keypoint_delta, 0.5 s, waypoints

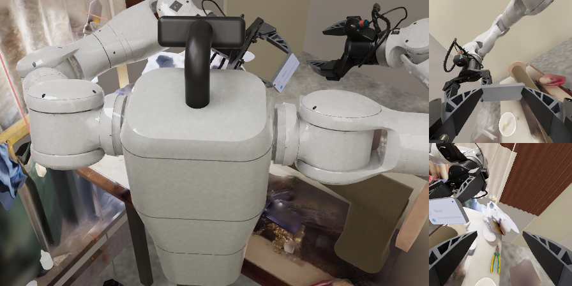R 241 714 983, -71 40 58, 47 -33 81, 89. L 139 707 905, 86 22 -46, -50 55 -67, 83. Camera 1093, 0 72 69, 100 0 0

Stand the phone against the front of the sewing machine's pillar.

R498482504495495482471477486 L486491535534463524495481520
